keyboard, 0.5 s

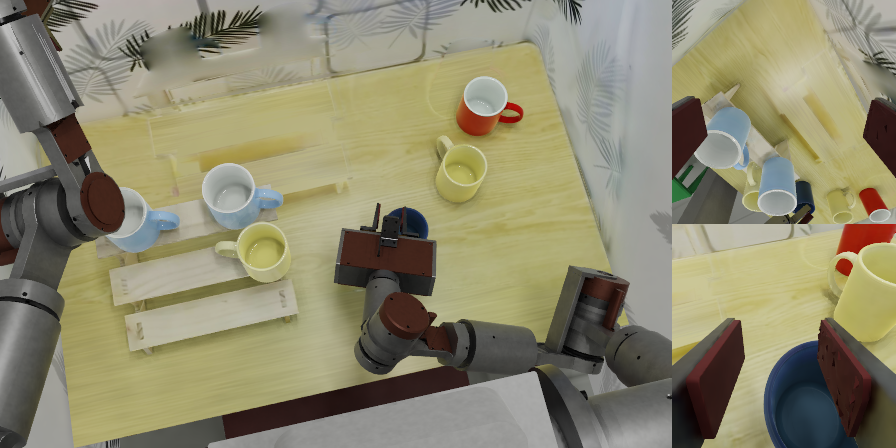R 92 1180 352, 12 54 83, 99 0 -14, 36. L -408 896 471, 2 100 0, 39 -1 92, 81. Camera 1311, 0 96 27, 100 0 0

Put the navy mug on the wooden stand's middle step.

R> a2 f22 w1
